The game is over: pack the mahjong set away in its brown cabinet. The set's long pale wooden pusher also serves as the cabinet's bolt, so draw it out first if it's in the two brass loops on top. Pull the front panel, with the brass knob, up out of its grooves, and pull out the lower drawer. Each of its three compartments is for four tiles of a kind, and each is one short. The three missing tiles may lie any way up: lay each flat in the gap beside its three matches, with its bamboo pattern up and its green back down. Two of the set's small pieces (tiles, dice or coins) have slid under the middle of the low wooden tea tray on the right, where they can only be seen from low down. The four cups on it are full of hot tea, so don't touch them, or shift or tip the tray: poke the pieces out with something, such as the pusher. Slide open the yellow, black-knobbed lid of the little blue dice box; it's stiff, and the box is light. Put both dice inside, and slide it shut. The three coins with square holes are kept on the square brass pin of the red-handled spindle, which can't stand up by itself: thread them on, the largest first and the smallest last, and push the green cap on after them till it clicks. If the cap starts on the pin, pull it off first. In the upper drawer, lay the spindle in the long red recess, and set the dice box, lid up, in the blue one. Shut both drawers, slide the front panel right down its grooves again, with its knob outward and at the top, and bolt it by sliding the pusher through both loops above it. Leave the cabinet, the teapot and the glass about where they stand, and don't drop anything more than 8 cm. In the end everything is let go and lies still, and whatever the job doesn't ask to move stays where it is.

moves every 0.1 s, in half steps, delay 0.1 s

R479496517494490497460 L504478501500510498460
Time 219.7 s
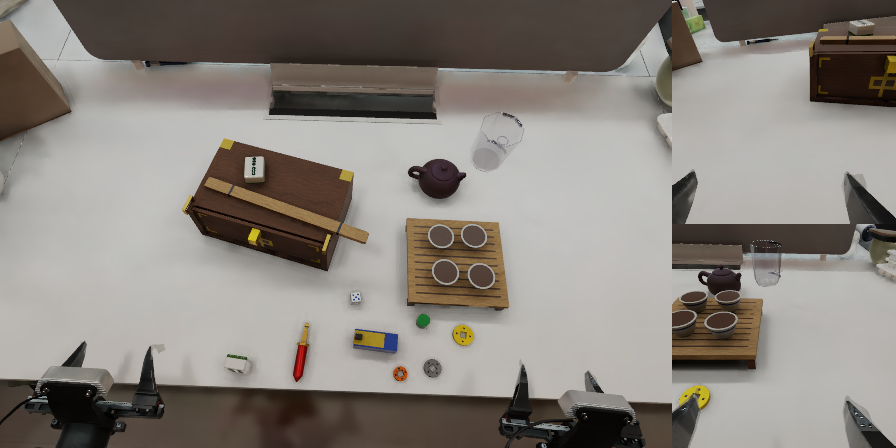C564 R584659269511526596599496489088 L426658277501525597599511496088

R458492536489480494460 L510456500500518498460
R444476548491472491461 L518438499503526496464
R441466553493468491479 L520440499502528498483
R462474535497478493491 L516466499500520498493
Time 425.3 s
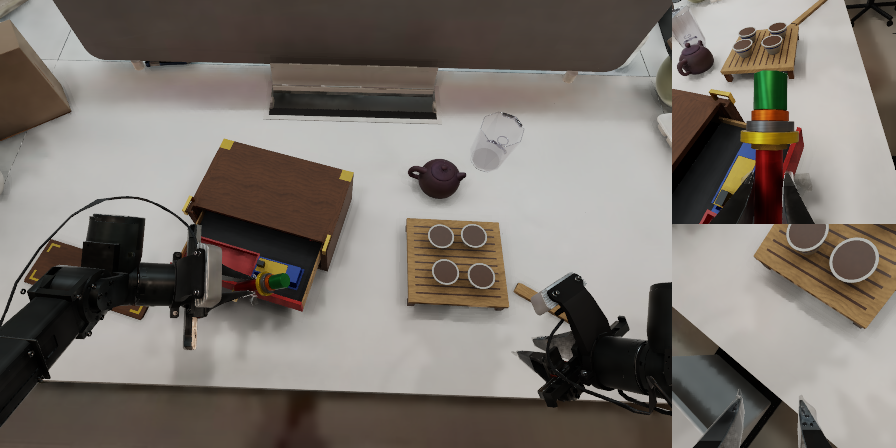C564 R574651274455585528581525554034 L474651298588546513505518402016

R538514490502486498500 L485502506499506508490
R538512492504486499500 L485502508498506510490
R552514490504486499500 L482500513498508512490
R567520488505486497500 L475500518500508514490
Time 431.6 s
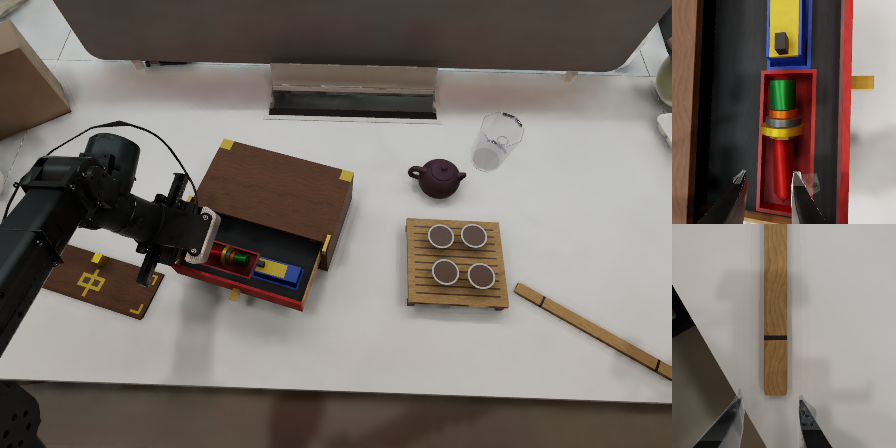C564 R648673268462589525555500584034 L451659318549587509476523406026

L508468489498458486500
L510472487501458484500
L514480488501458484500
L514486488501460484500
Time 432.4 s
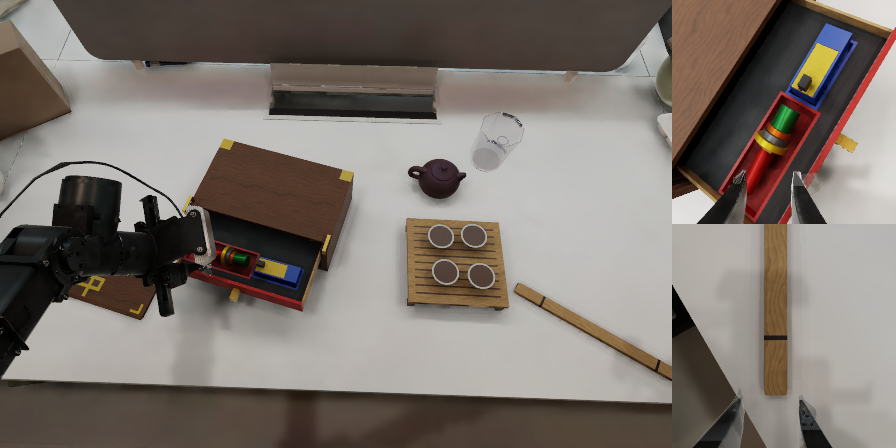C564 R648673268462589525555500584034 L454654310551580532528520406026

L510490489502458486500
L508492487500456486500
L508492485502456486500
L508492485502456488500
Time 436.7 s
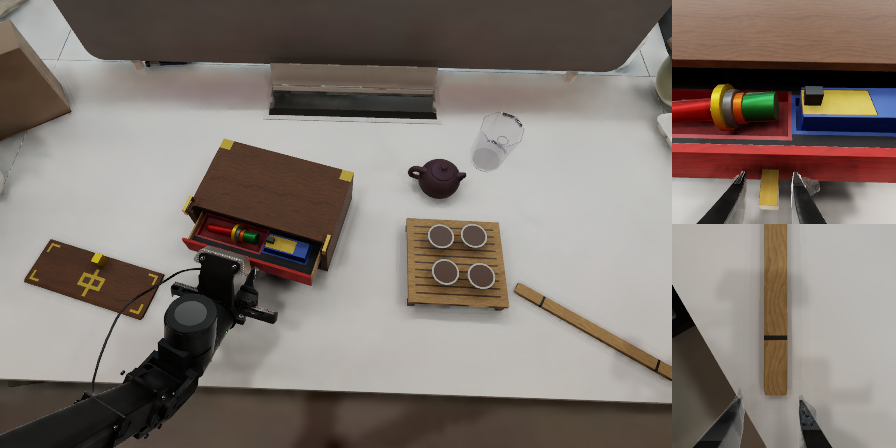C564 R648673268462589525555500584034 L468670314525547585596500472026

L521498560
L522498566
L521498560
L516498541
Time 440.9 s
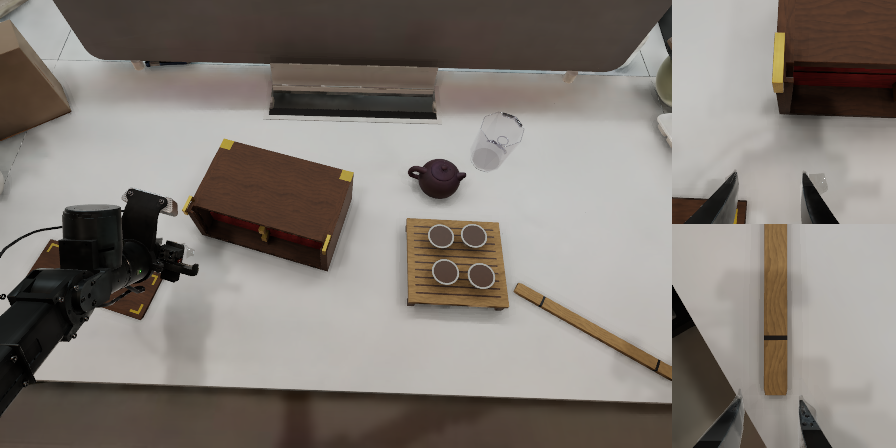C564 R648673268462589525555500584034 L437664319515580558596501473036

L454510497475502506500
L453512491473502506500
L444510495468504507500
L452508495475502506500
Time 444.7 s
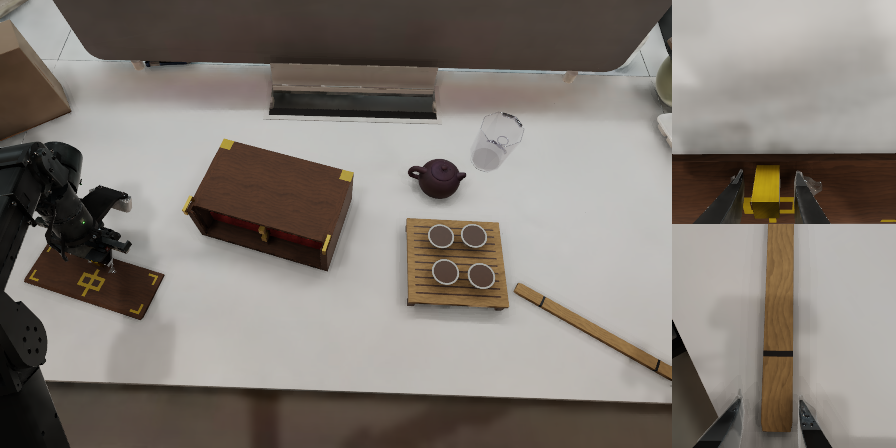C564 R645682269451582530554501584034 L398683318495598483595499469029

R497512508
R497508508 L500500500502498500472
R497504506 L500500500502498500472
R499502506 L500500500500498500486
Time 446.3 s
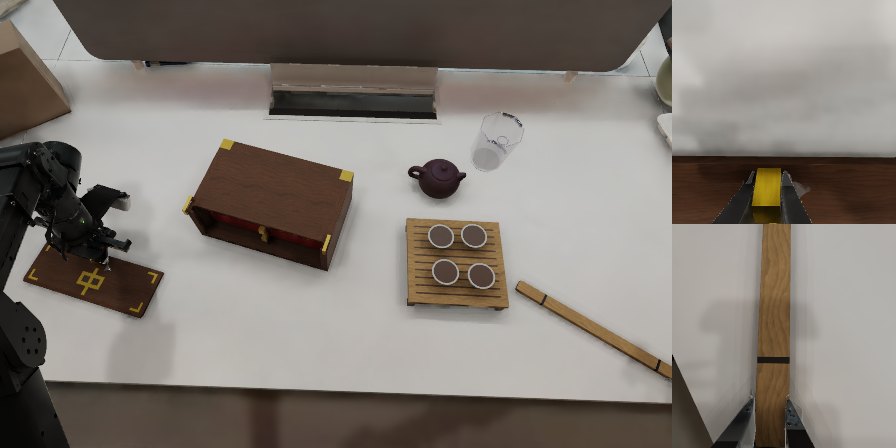C564 R645684270451581533555499584020 L398681319495599484596500471014

R500490500 L503474494
R500480500 L503486496
R500474500 L502490498
R500470498 L502492500
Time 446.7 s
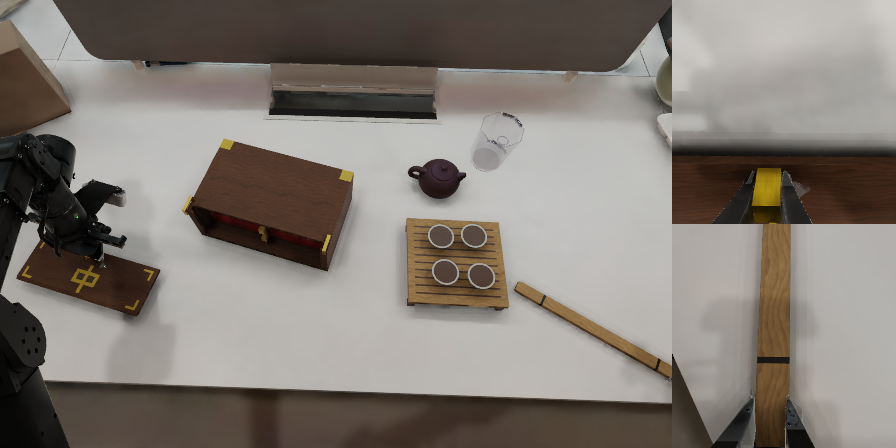C564 R645683270451581532554499584020 L398678318495598483596500471014

R501472496 L500492500
R499474496 L500492500
R499474496 L502492500
R501472496 L502492500
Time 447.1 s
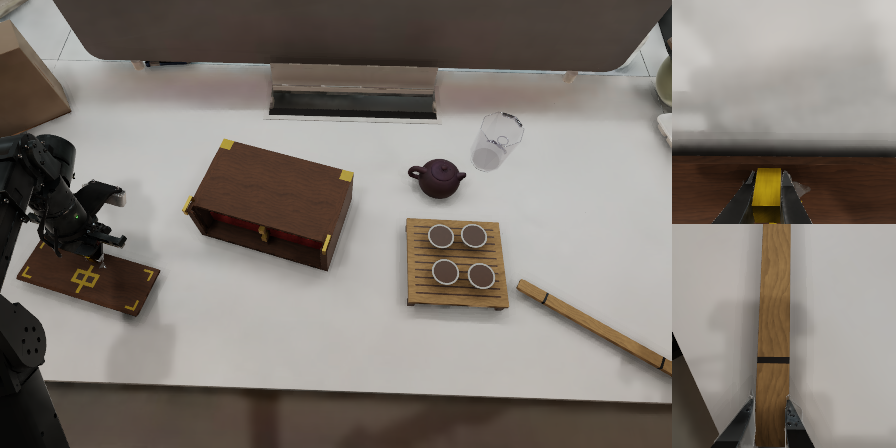C564 R644680270450581532553499585020 L398678318495598483596500471014

R500478498 L500494500
R500484498
R501488496
R501490496
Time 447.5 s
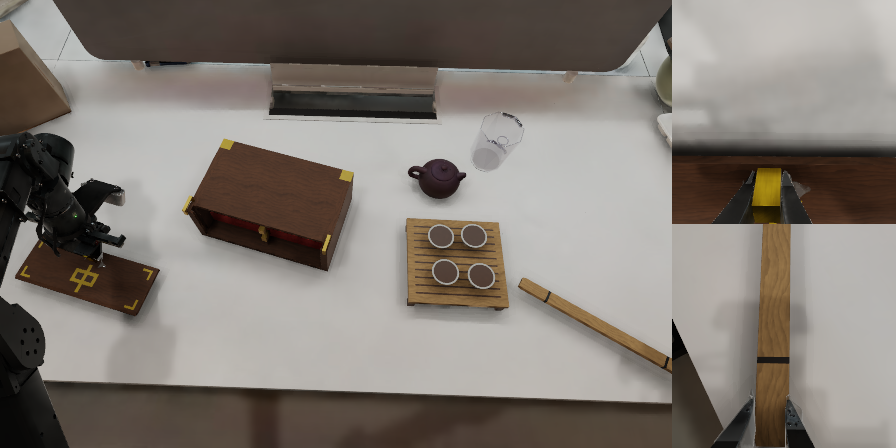C564 R644678270451581532553499585020 L398677318495599484596500471014

R501490496
R500490498
R500492498
R500496498
hold
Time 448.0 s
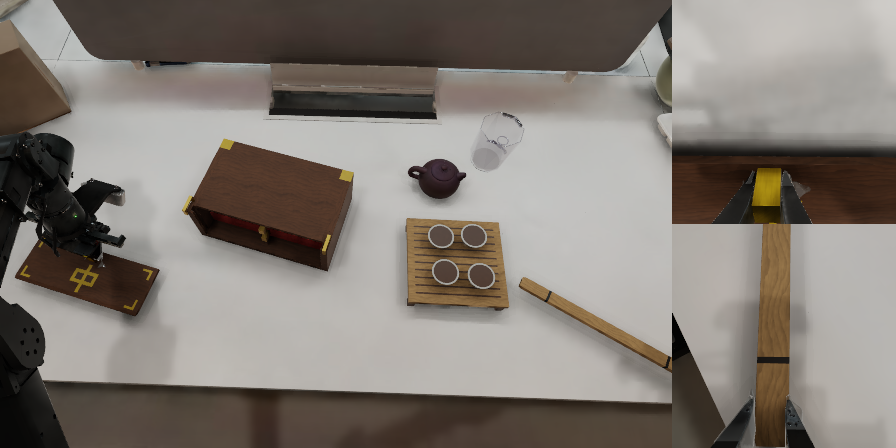C564 R644677270450581532553499585020 L398677318495599484596500471014

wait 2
R496464501496500497490 L502456502515500494490
R491432503495500495490 L502412502532502491490
R474418510497498495490 L499384506542500488490
R455428513494498497490 L499388508545500487490
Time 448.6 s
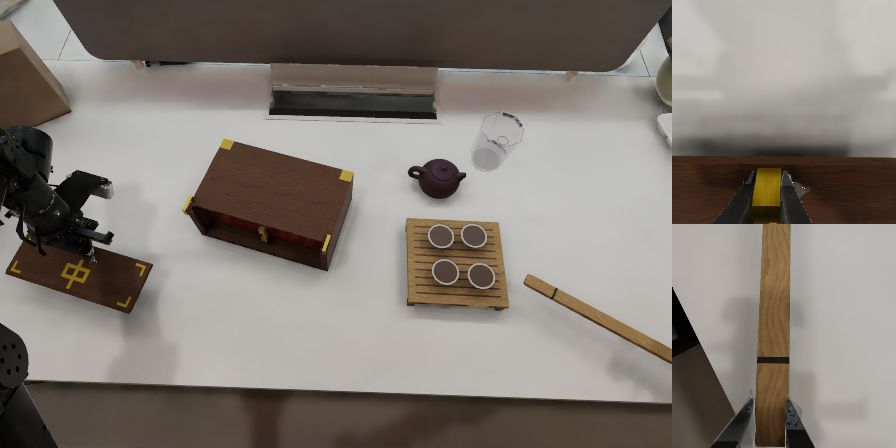C564 R644668271453583531553498585020 L398665318499600496596500471014

R447456516496496499490 L503412507536502488490
R447476518498496502490 L505424509530502489490
R447488518499496504490 L505432509528502490490
R440490523499494504490 L515432510532502489490
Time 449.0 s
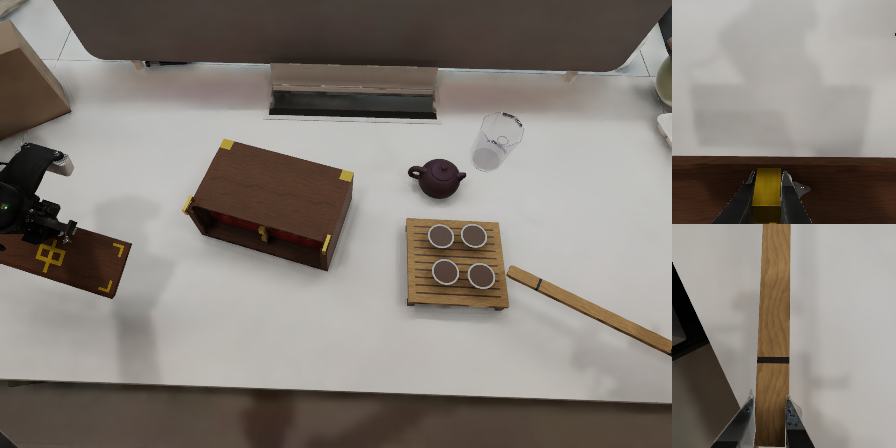C564 R634659273453584527550500587020 L398647318505598518596501471014

R433488530502494502490 L524430512536500488490
R447492526 L524450514530502489490
R451494527504498503490 L542472517528500488490
R445496528503496505490 L560484520532500489490
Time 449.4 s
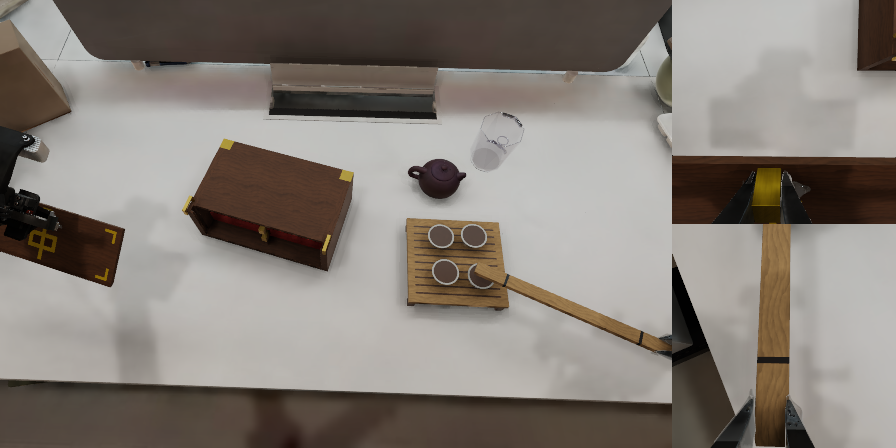C564 R623657277451584524545500589020 L402635318511593536595501470014

R447494526503496505490 L559482522530500489490
R449494526503498505490 L563482526532500489490
R449498526504498503490 L567492525532498489490
R445498528504496503490 L575494526532498489490
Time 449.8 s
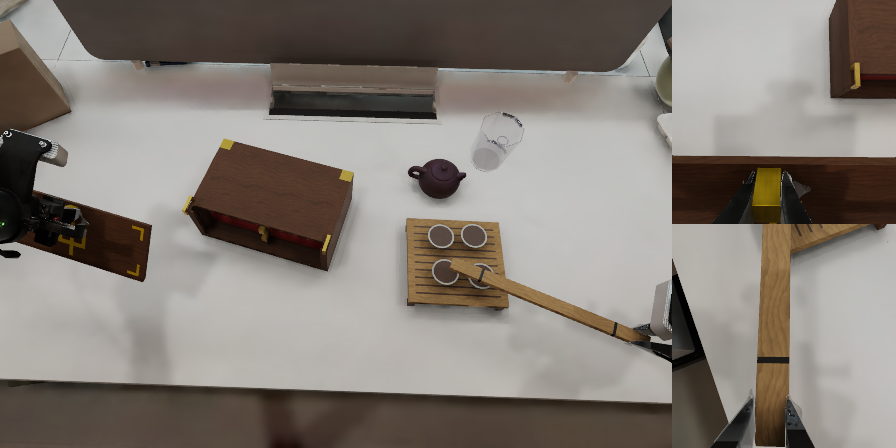C564 R613656280450583523542501591020 L413634318515585550595500470014

R445500528503496505490 L579488529534500487490
R445502528503498505490 L577488526536498488490
R443504527503498505490 L575488526536498488490
R443504529503496505490 L573484528536496489490
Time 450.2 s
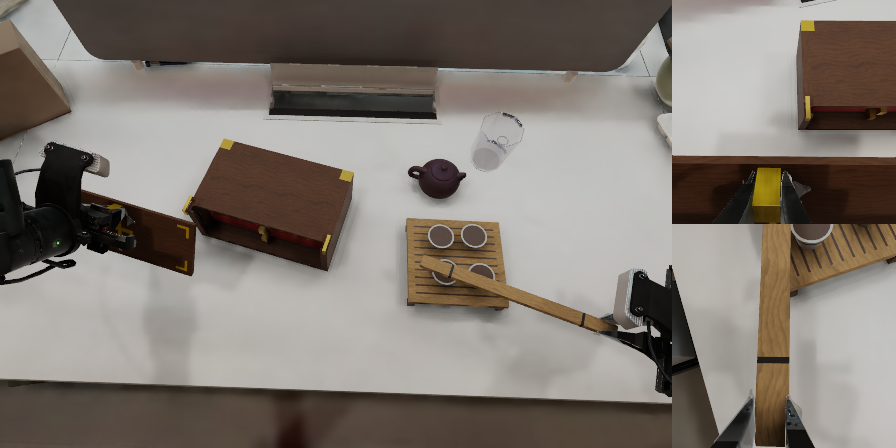C564 R602656284448583521538501593020 L429634319521574564595500469014

R443504529503496505490 L573482528536496489490
R443504527503496505490 L573482526536496489490
R443504527503498505490 L573480524536498488490
R443504529503498505490 L573480524536498488490
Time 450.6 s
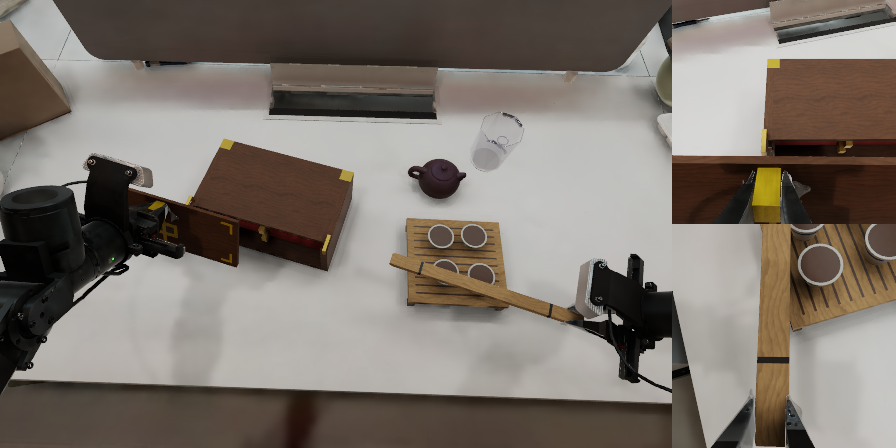C564 R591657288447583518534501594020 L444634321524560576595501469014

R443504529503496505490 L573478524536496488490
R441504529503496507490 L571478523536496488490
R445504528503496507490 L568476521536496488490
R452504525503498505490 L556478519532496487490
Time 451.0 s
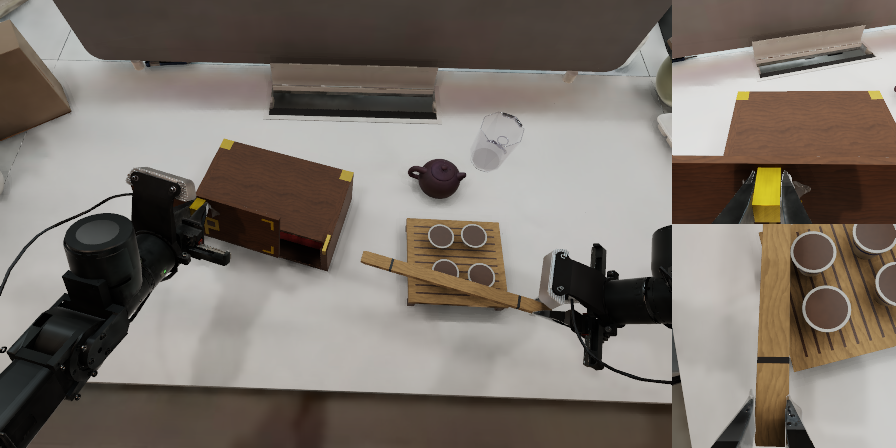C564 R581658292445582516530501596020 L458634322527544586595501469014

R462504520 L542482517526496488490
R473502516 L532490515524496490490
R482500511 L524496514522496491490
R486500510 L518498513519498493490
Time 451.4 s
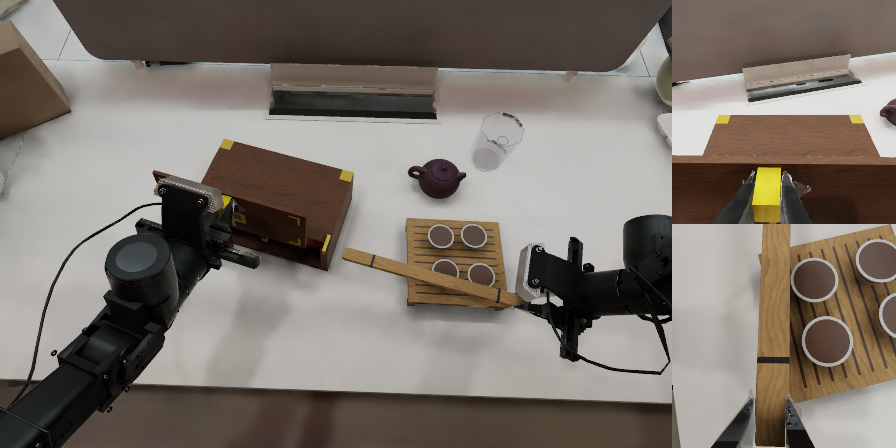C564 R575659294445582516529501596020 L466634324528531591595501470014

R488500510 L517494511517498493490
R488500510 L515494510515498492490
R489500508 L515494508515500492490
R491500509 L513496508515500492490
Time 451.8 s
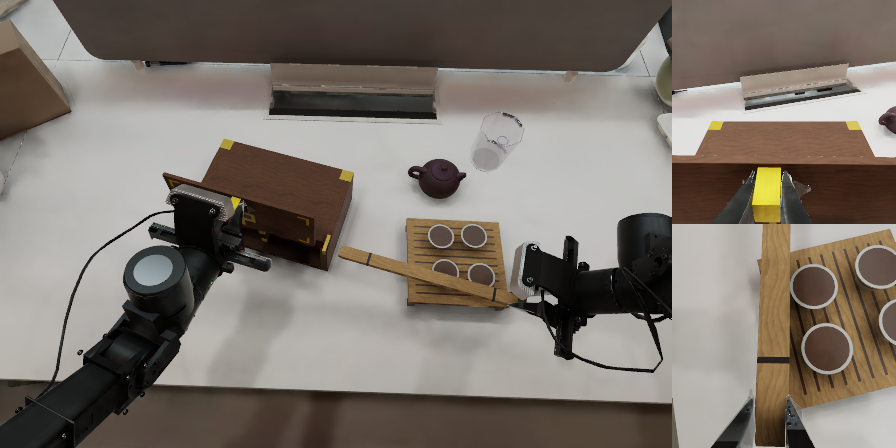C564 R573659295445582516529501596020 L469636324528525593595501470014

R491500509 L515496508515498492490
R491500509 L511492508513498494490
R493500507 L505488505509498495490
R495500507 L501486504507498495490
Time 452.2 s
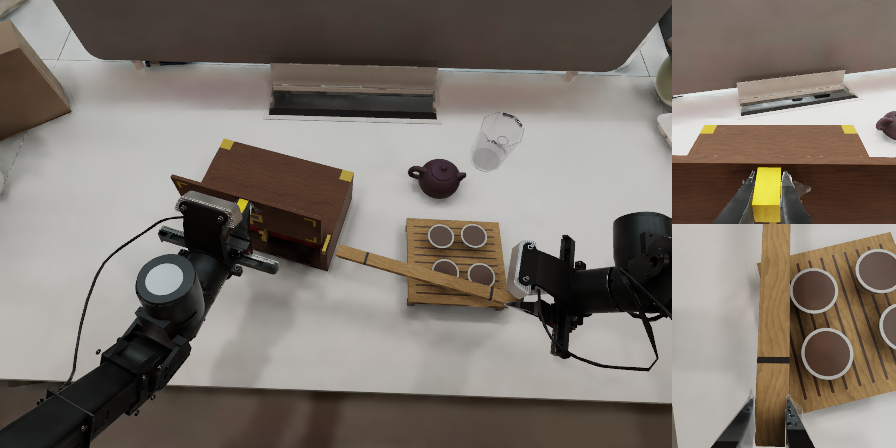C564 R572659295445582516529501596020 L471638324529521593595501470014

R495500507 L501488506507500495490
R495500507 L501488506507500495490
R495498507 L503488505507500495490
R497498506 L502494502
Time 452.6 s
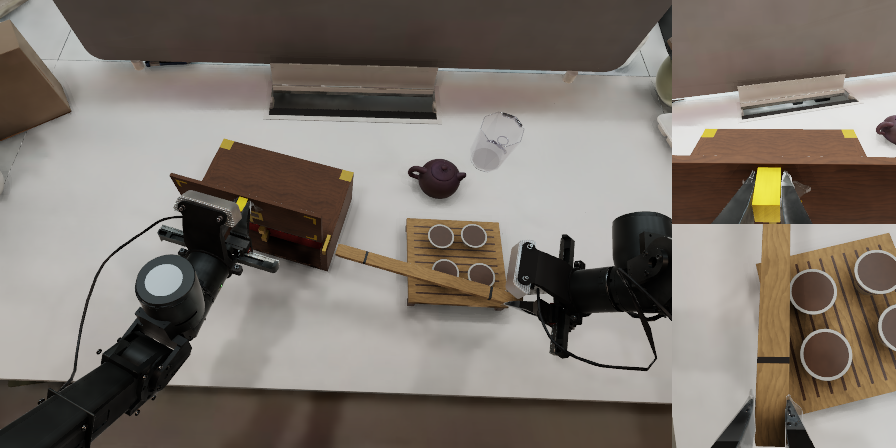C564 R572659295445582516529501596020 L471636325529519594596501471014

hold
hold
hold
hold
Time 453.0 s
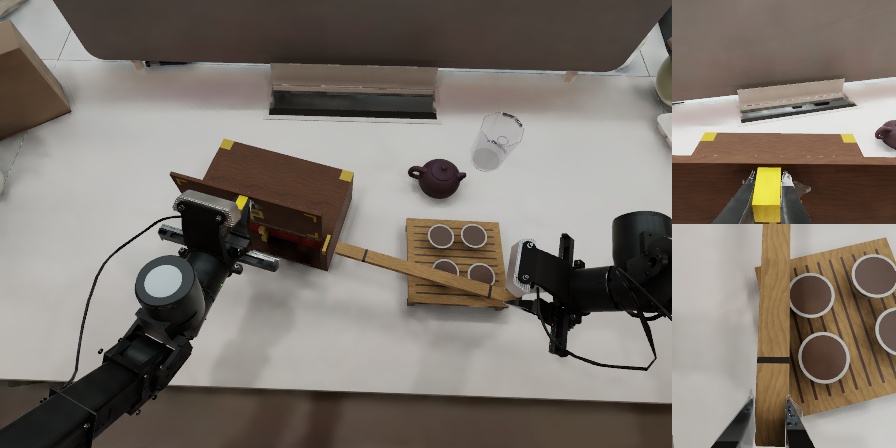C564 R572659296444581517529500596020 L472636325529517594596500471014

hold
L500506500
L500512500
L500508500
hold
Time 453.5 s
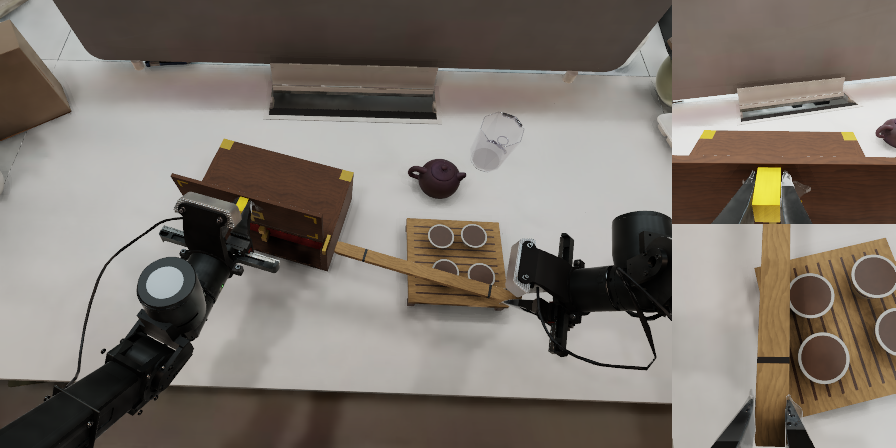C564 R572659296444581517529500596020 L472637325529517594596500471014

L500508500
L502518500
L502522500
L500516500
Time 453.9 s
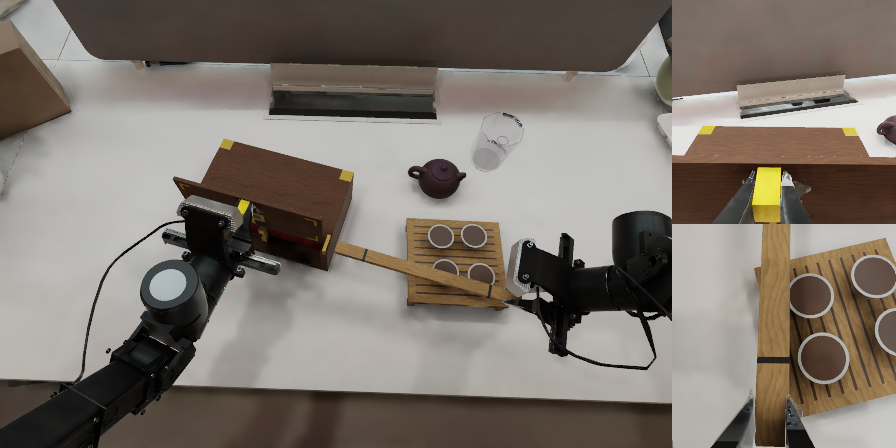C564 R572659296444581517529500596020 L472640325529517594596500471014

L500512500
L500512500
L500514500
L500514500
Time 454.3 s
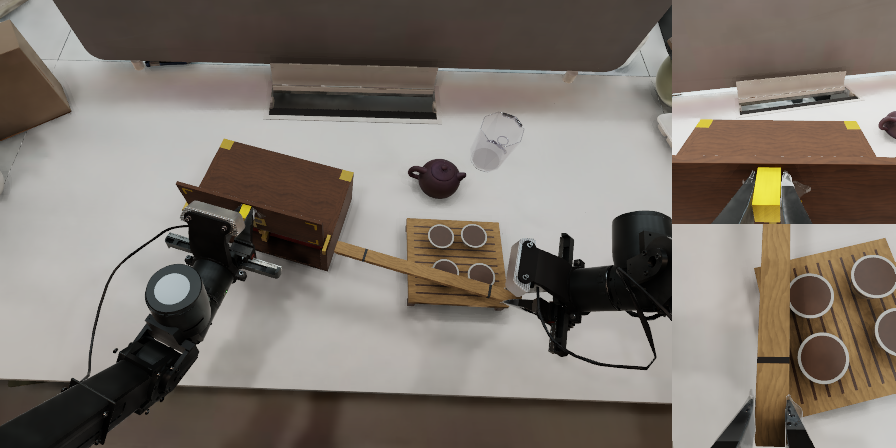C564 R572659296444581517529500596020 L472643325529517594596500471014

L500508502
hold
hold
hold
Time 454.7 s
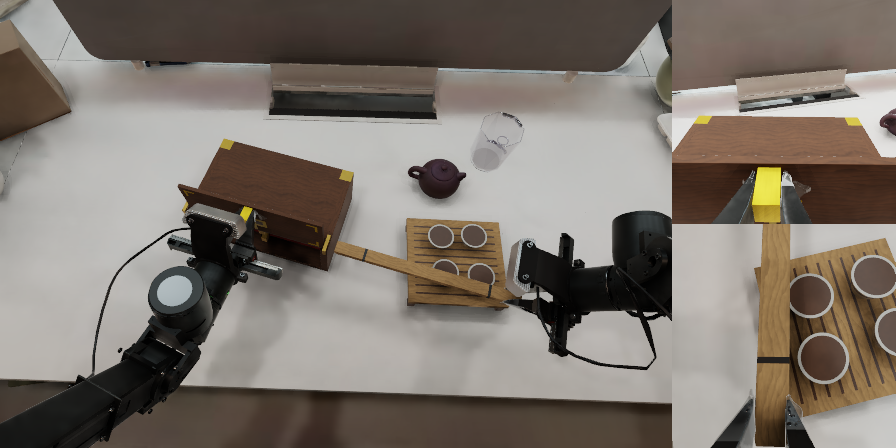C564 R572659296444581517529500596020 L472645325529517594596500471014

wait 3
L500530500
L500560500
L500552498
L500544500
L500558500
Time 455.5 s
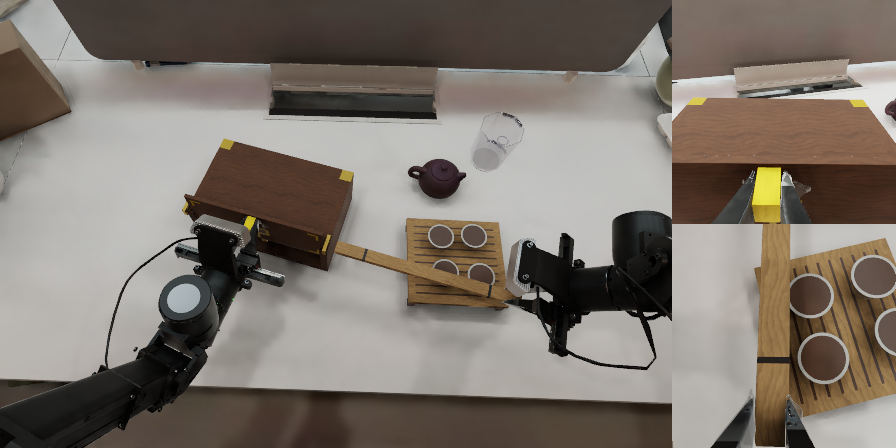C564 R572659296444581517529500596020 L472653325529517594596500471014

L500550498
L500526500
L500520500
L500520498
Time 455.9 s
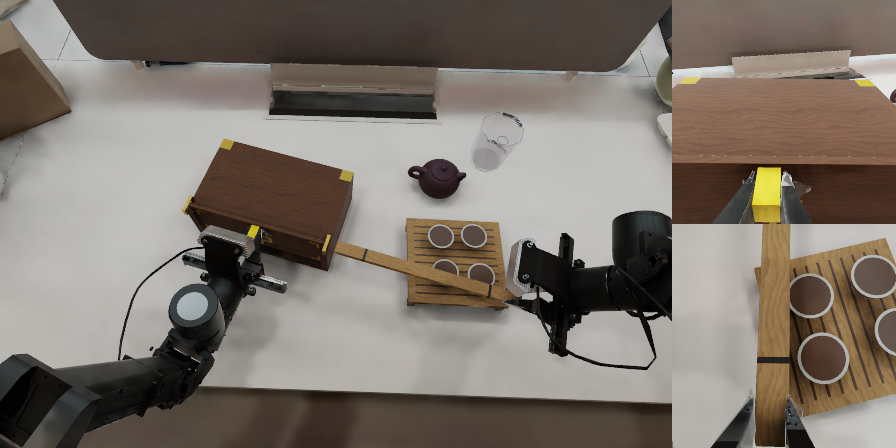C564 R572659296444581517529500596020 L472662325529517594596500471014

L500514498
L500504500
hold
L500502498500500500519
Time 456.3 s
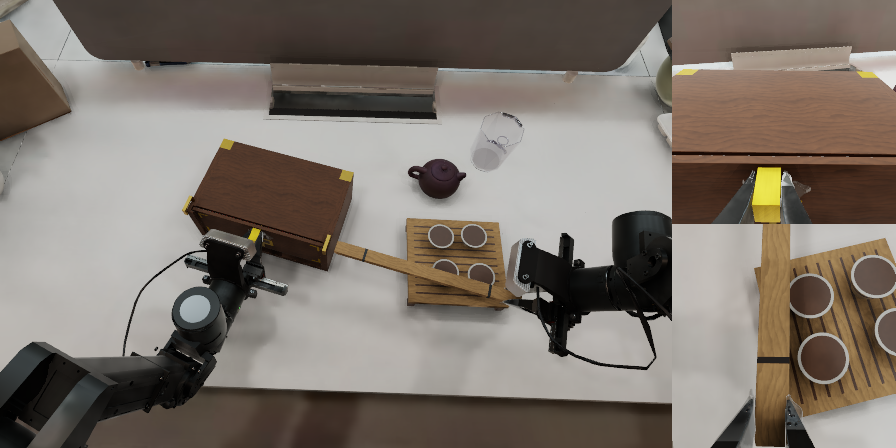C564 R572659296444581517529500596020 L472664325529517594596500471014

L500502498500500500519
L498502498498500502514
L498508498
L498508498
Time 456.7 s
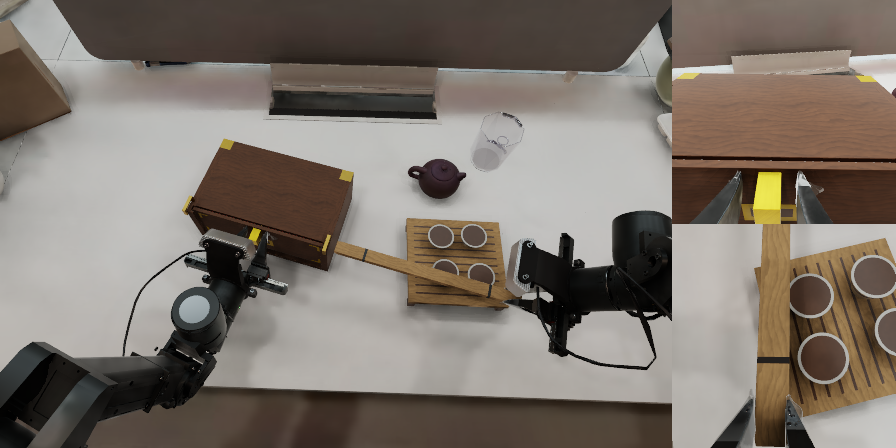C564 R572659296444581517529500596020 L472663325529516594596500471031

L500504498
hold
L492490472
L484480445
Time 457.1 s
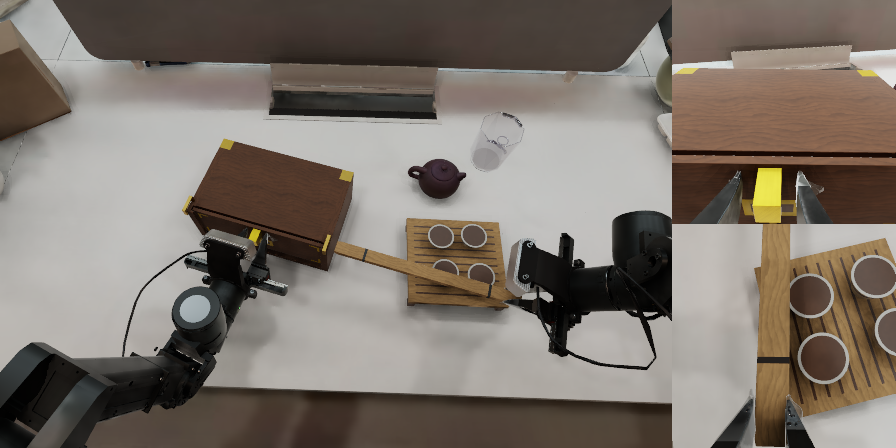C564 R572659296444581517529500596020 L471664324529518594596500471031

L484476445
L486466445487498504500
L485454441472498508500
L484446433464500511500
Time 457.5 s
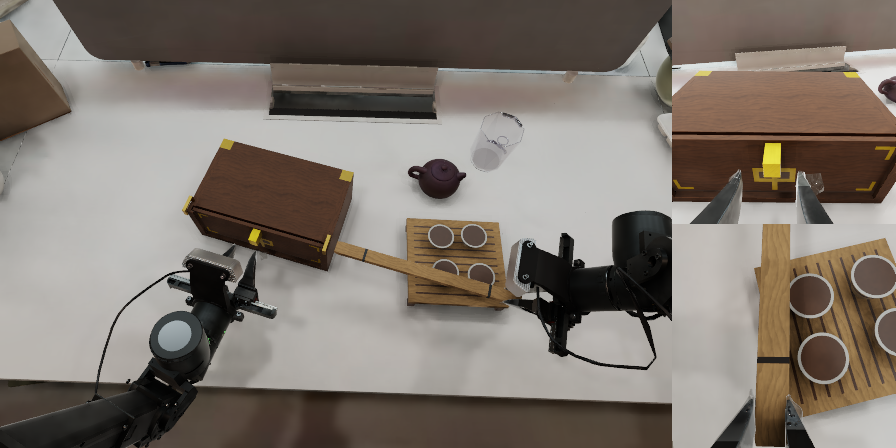C564 R572659296444581517529500596020 L469656313529520594596500471031

L483456428459500514500
L483458426457500516500
L482456424457498516500
L485482451470498511500
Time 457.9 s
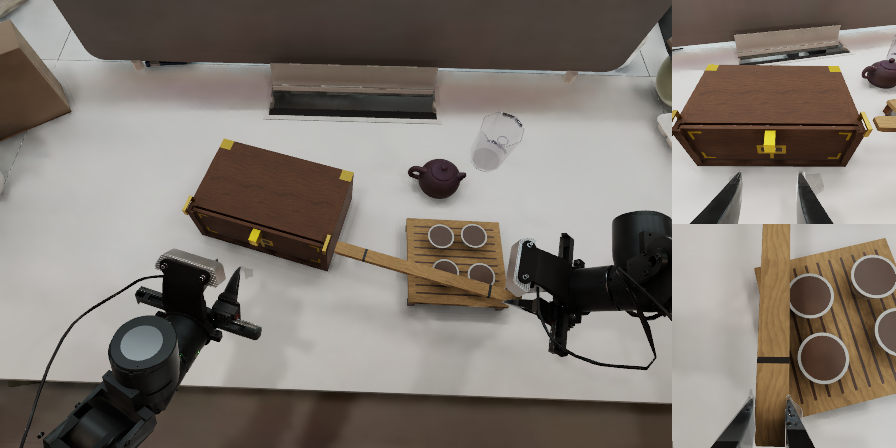C564 R572659296444581517529500596020 L467641300528541587595499470031

L489508478485498508500
L495518495491498505500
L498506500
hold
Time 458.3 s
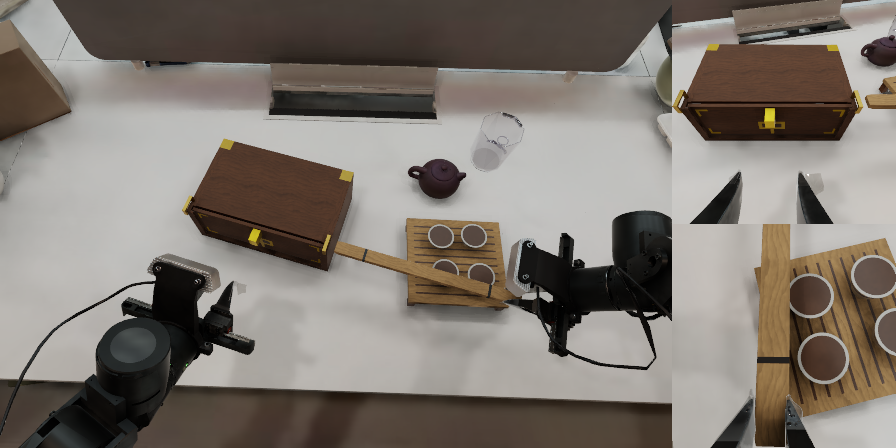C564 R572659296444581517529500596020 L465640296526550583595500470031

hold
hold
hold
hold
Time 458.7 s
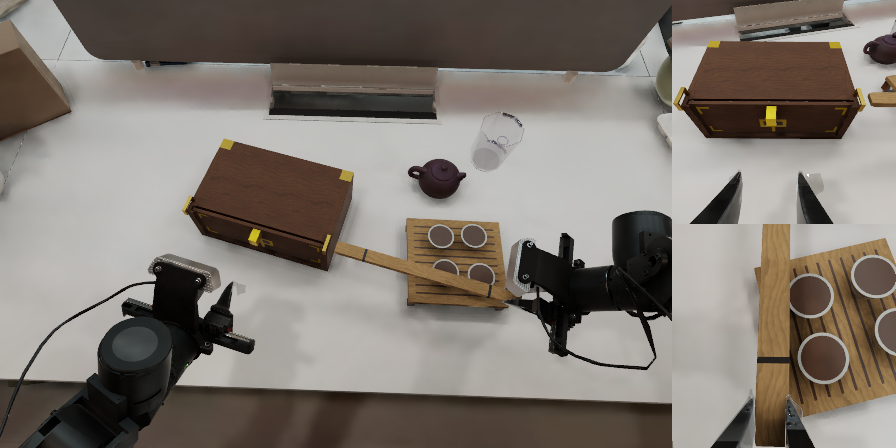C564 R572659296444581517529500596020 L465641296525550583596500470031

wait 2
R498502500
hold
R492502501
R488502502
R483500503
R485500506
R491500505
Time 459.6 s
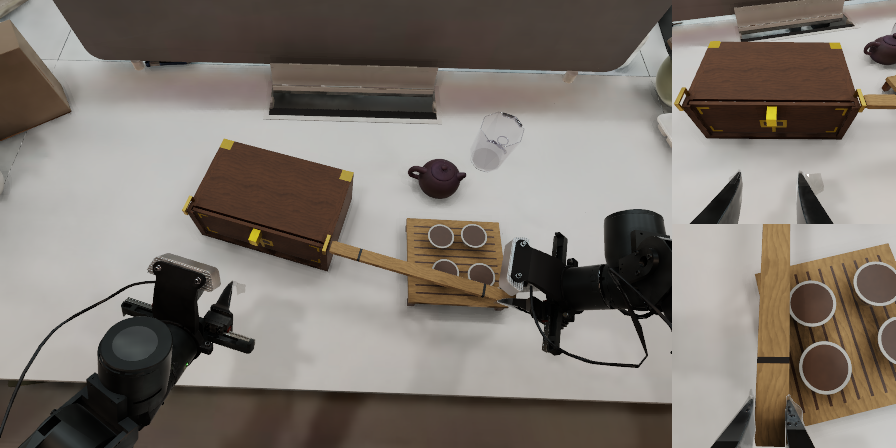C564 R569659296444581517529501596020 L465641296525550583596500471031

R491500503
R489500504
R489500502
hold
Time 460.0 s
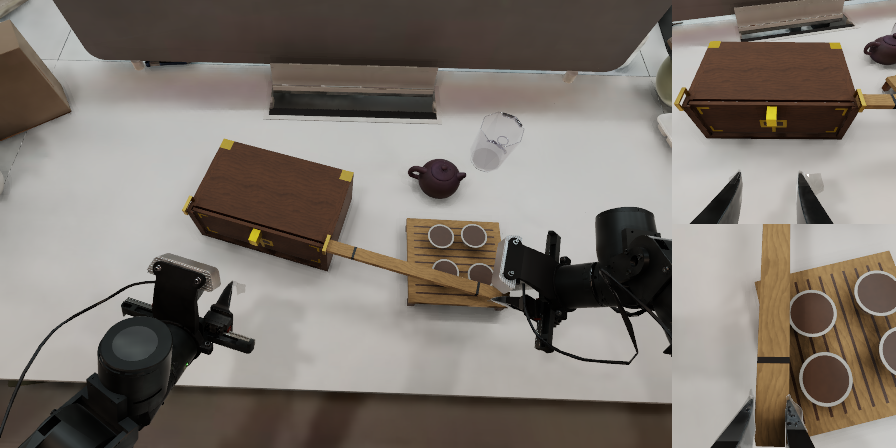C564 R567659297443581516529501596020 L465641296525550583596500471031

hold
hold
hold
R472498510502498500490
R445498518
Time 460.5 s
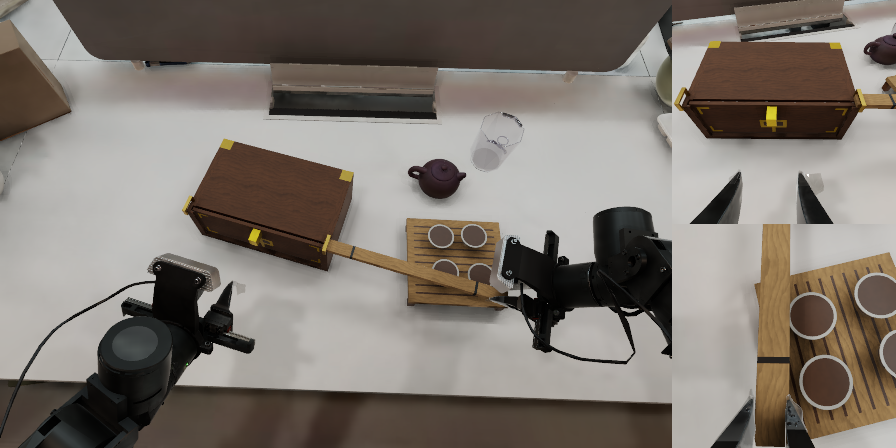C564 R566659297443581517529501596020 L465641296525550583596500471031

R442498519
R442498519
R436500522
R442500521
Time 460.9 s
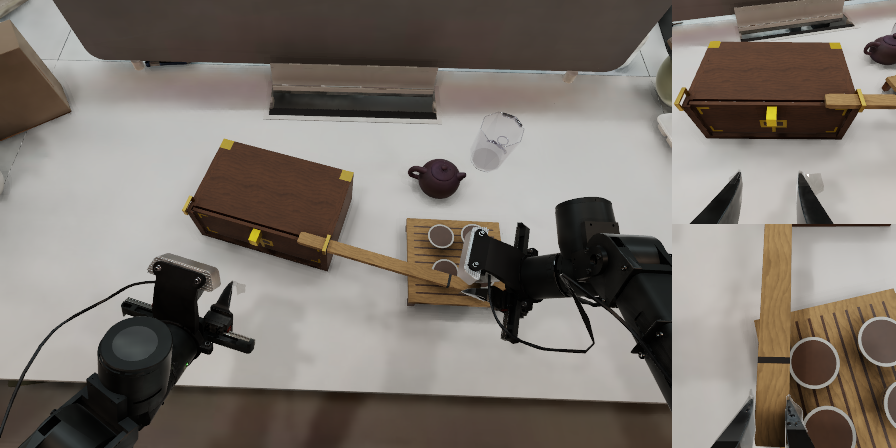C564 R555659301443581517528500596020 L465641296525550583596500471031

R442502521
R435500524
R442500521
R444500522
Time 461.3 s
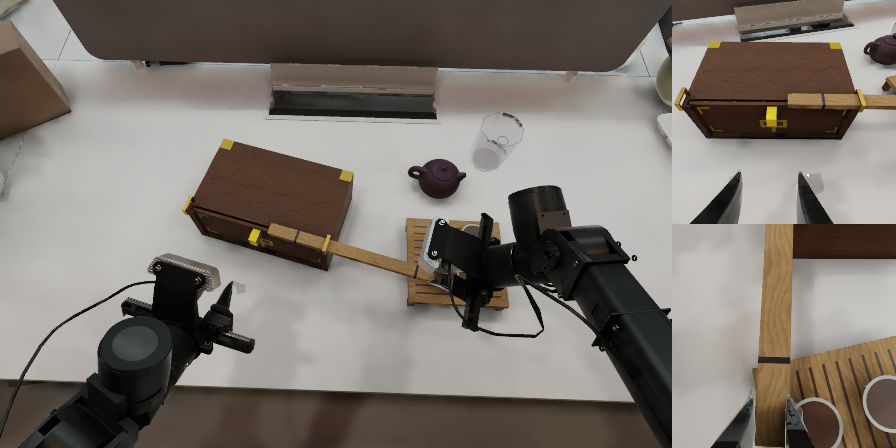C564 R543659304443581516528500596020 L465641296525550583596500471031

R437502525
R442502523
R442500523
R437498525
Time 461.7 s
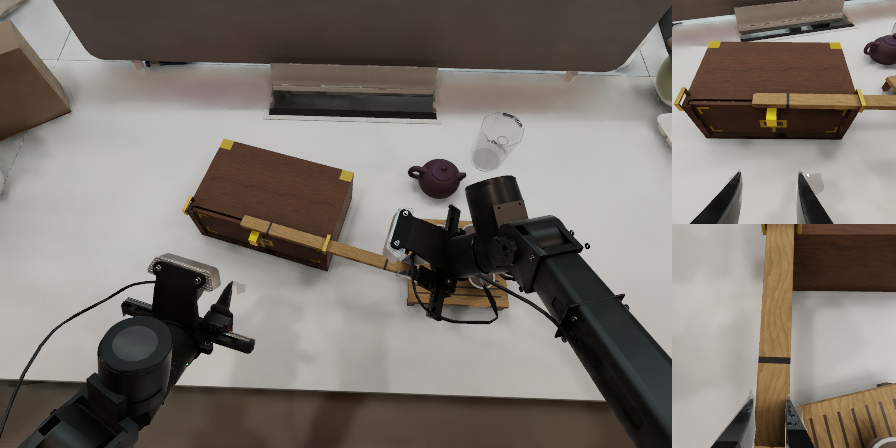C564 R531659308443581516528501596020 L465641296525550583596500471031

R444500524
R452500519
R459500518
R463500516
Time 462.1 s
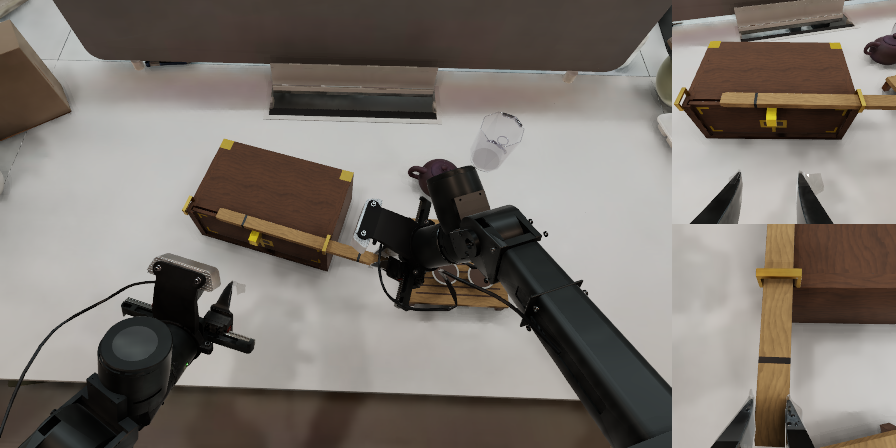C564 R521659311443581516528501596020 L465641296525550583596500471031

R472500514
R478500513
R482502511
R487502508
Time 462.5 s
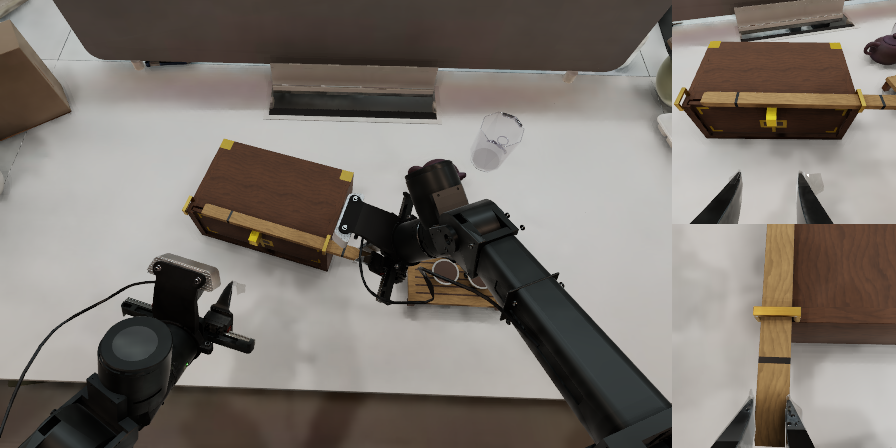C564 R515659313443581516528501596020 L465641296525550583596500471031

R489500508
R486500510
R484502510
R487502508
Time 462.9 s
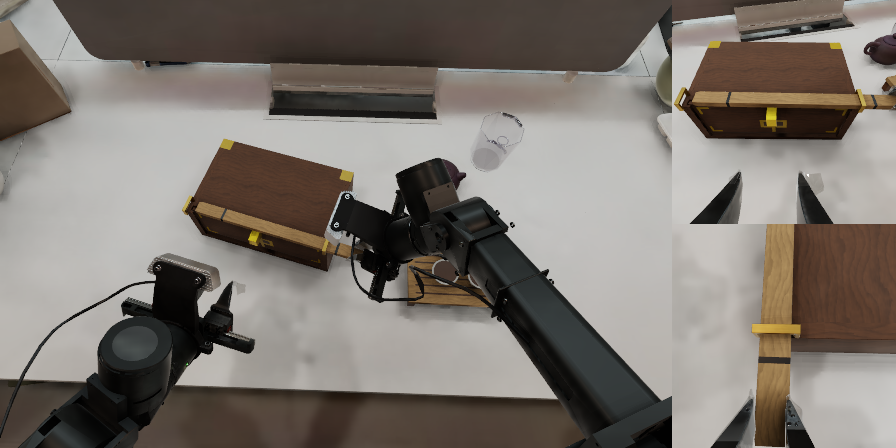C564 R513659314443581516528501596020 L465641296525550583596500471031

R493502507
R497502506
R499500504
R499502504
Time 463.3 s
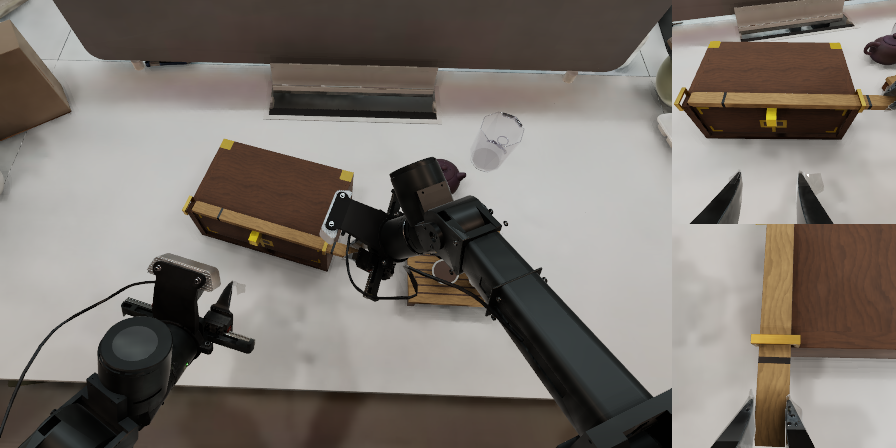C564 R511659314443581516528501596020 L465641296525550583596500471031

R499502504
R499502504
R499500504
R501500504
R502500502
R502500502
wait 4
R500500502
R496500501502498500490
R487500504
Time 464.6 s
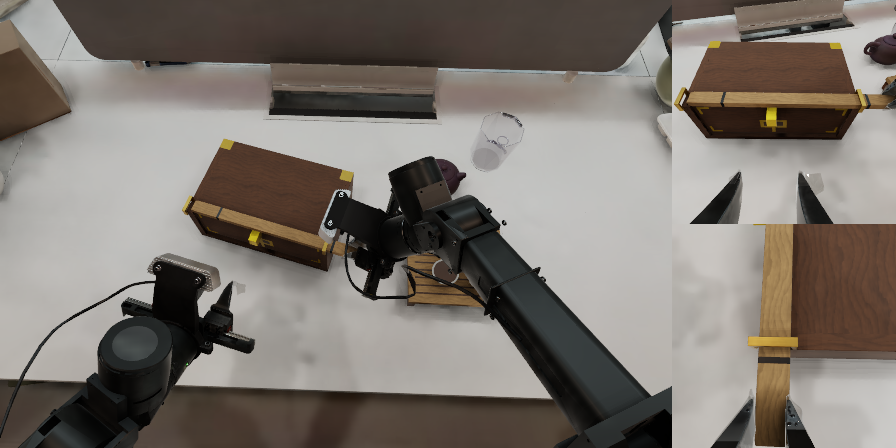C564 R511659314444581516528500596020 L465641296525550583596500471031

R479500507
R479500507
R481498505
R485500504
